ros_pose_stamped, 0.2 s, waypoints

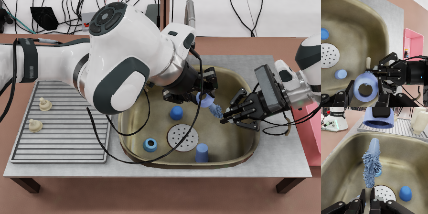R 406 -170 219, -6 81 -58, 98 16 12, 12. L 403 -96 326, 19 -55 -81, 5 -82 57, 44. Camera -1 7 873, 56 1 -83, 2 -100 0
right_pose: {position: {x: 0.4056, y: -0.1701, z: 0.2186}, orientation: {x: -0.556, y: -0.694, z: -0.335, w: 0.311}}
right_gripper: {position: 0.0124}
left_pose: {position: {x: 0.4030, y: -0.0960, z: 0.3262}, orientation: {x: 0.951, y: 0.053, z: 0.084, w: 0.293}}
left_gripper: {position: 0.0437}

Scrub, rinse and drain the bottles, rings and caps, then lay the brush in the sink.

right_pose: {position: {x: 0.4076, y: -0.1697, z: 0.2185}, orientation: {x: -0.555, y: -0.693, z: -0.336, w: 0.313}}
right_gripper: {position: 0.0000}
left_pose: {position: {x: 0.4030, y: -0.0964, z: 0.3257}, orientation: {x: 0.950, y: 0.053, z: 0.084, w: 0.295}}
left_gripper: {position: 0.0039}
